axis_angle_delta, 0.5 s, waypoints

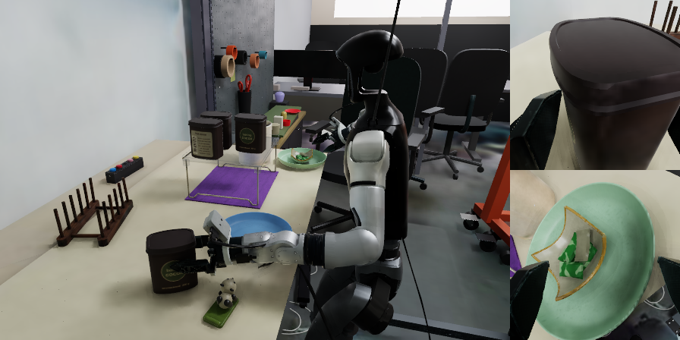R 190 -470 62, 83 -11 -55, -45 -71 -53, 85. L 339 345 70, 95 29 -14, 29 -96 1, 70. Camera -10 859 506, 31 -87 -38, -94 -34 0

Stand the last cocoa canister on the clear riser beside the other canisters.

right position: 0.0 0.0 0.0; gripper: 8.5
left position: 0.5 -0.9 3.2; rotation: -0.01 0.06 -1.00 0.8; gripper: 2.8
